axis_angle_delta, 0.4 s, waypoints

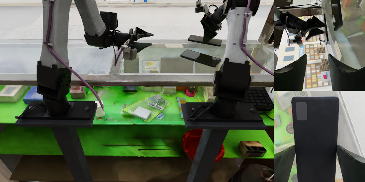R 507 -328 281, 23 53 -82, 91 -41 -1, 74. L 340 -38 340, 0 -99 -12, -2 12 -99, 39. Camera -415 -5 661, 78 3 -62, 3 -100 -1

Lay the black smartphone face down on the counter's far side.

right position: -0.2 -0.7 -2.1; rotation: -0.42 0.58 -0.70 1.4; gripper: 3.3
left rotation: 0.44 0.73 0.52 0.1; gripper: 3.9
